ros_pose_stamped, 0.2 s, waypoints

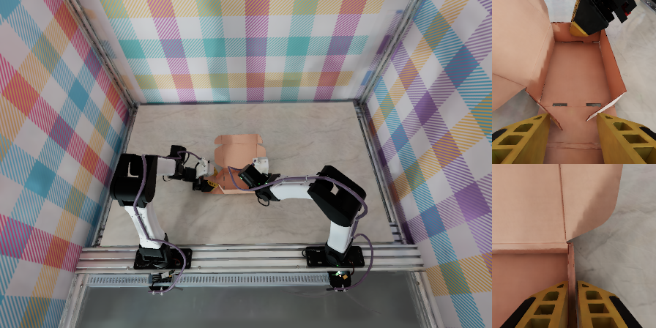R 310 -47 33, 65 3 -76, 3 -100 -2, 6. L 306 131 33, 4 -87 -50, -100 -5 1, 46. Camera -162 0 963, 50 0 -86, -1 -100 -1
right_pose: {position: {x: 0.3100, y: -0.0471, z: 0.0330}, orientation: {x: -0.937, y: -0.012, z: -0.350, w: 0.013}}
right_gripper: {position: 0.0058}
left_pose: {position: {x: 0.3060, y: 0.1311, z: 0.0332}, orientation: {x: 0.630, y: -0.594, z: 0.359, w: 0.348}}
left_gripper: {position: 0.0457}

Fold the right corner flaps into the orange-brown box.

right_pose: {position: {x: 0.3097, y: -0.0468, z: 0.0328}, orientation: {x: -0.937, y: -0.018, z: -0.350, w: 0.010}}
right_gripper: {position: 0.0000}
left_pose: {position: {x: 0.3037, y: 0.1189, z: 0.0307}, orientation: {x: 0.620, y: -0.592, z: 0.366, w: 0.362}}
left_gripper: {position: 0.0453}
